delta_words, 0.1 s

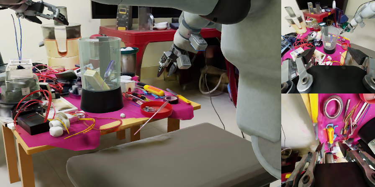R 91 304 1256, -36 82 44, -84 -8 -54, 49. L -251 79 966, 42 47 78, 88 0 -47, 101. Camera 398, 0 29 96, 100 0 0

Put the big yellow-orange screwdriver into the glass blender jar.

R left 4 down 6 away 2 tipaway 2 ccw 2 tipright 2 close 1 L right 0 close 1
